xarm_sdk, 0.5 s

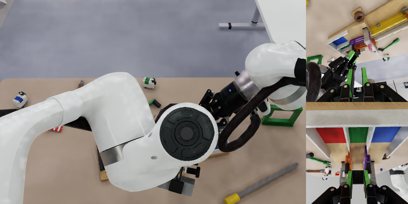R 488 -95 96, -16 69 -70, -97 -22 0, 25. L 370 -43 225, 53 -12 -84, 22 97 0, 20. Camera -13 47 836, 62 -1 -79, -2 -100 0
right.set_servo_cartesian([488.1, -94.8, 95.9, -179.9, 45.4, -77.0])
right.set_gripper_position(242)
left.set_servo_cartesian([369.6, -43.4, 224.9, 179.9, 33.0, 167.0])
left.set_gripper_position(195)

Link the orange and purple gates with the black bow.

right.set_servo_cartesian([488.5, -97.7, 98.8, -179.9, 45.1, -76.9])
right.set_gripper_position(389)
left.set_servo_cartesian([369.7, -43.4, 225.0, 179.9, 32.9, 167.0])
left.set_gripper_position(194)
